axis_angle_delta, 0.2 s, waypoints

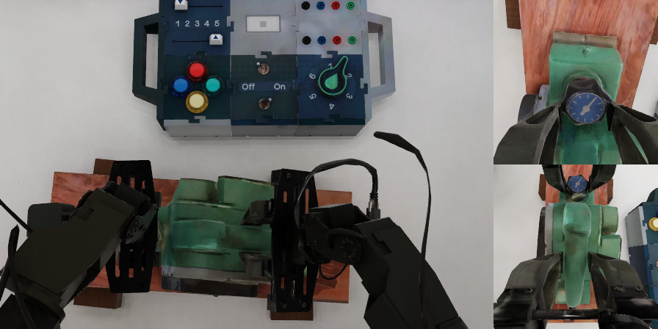R 328 -18 203, 5 51 -86, 100 -6 3, 31. L 341 112 161, 0 0 -100, 100 -3 0, 39. Camera 295 -14 907, 17 -1 -98, -1 -100 0

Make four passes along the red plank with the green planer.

right position: 0.5 4.5 2.2; rotation: 0.78 -0.61 0.16 3.2; gripper: 0.0
left position: 0.7 3.8 0.9; rotation: 0.07 -0.94 0.34 1.6; gripper: 0.0
